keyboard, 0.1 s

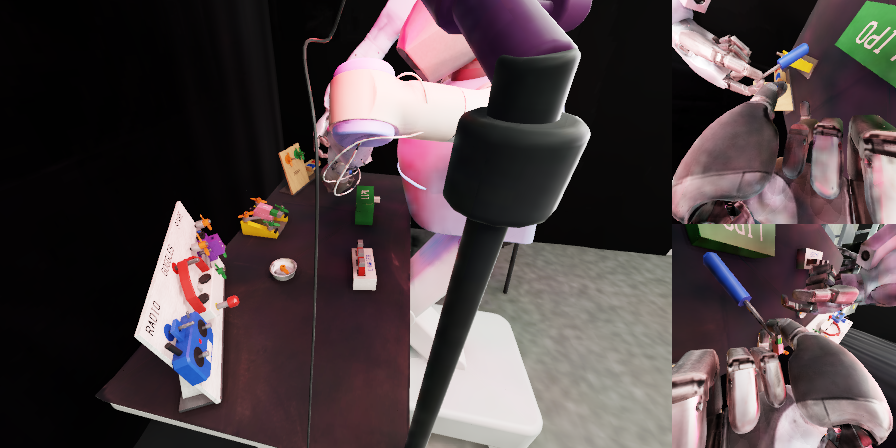R -24 382 1020, 26 81 -52, 71 -52 -47, 3, tips -44 -84 193, -43 -94 193, -28 -75 101, -8 -76 93, 11 -84 84. L 5 414 940, 24 35 91, -33 91 -26, 34, tips -49 74 196, -47 116 195, -28 79 96, -7 80 91, 13 87 82. Camera 597, 0 55 83, 100 0 0

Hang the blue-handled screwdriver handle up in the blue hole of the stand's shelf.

R> f1 s1 x3 L> d1 f1 w1 z3
